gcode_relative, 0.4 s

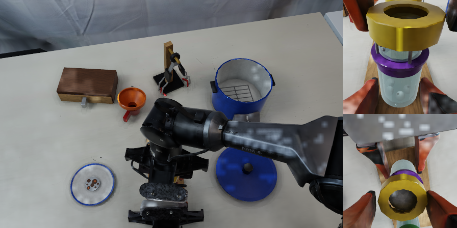R 221 -1 106, 0 -1 -100, 35 94 -1, 50. L 210 5 29, 92 -18 -33, -20 -98 0, 41. Camera -9 39 743, 50 -11 -86, -21 -98 0

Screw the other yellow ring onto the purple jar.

T1 G91 G1 X1.0 Y-0.7 Z-0.2 A0.0 B0.0 C0.0 S37.6
T2 G91 G1 X0.0 Y0.0 Z0.0 A0.0 B0.0 C0.0 S31.6
